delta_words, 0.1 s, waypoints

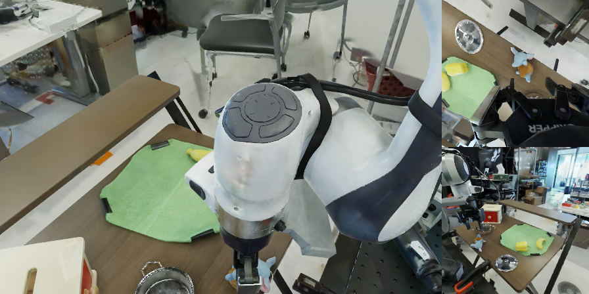R 35 524 340, 0 98 19, 2 19 -98, 69. Camera 620, 0 64 77, 100 0 0

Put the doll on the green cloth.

R right 1 down 49 away 9 tipnear 1 cw 1 open 1
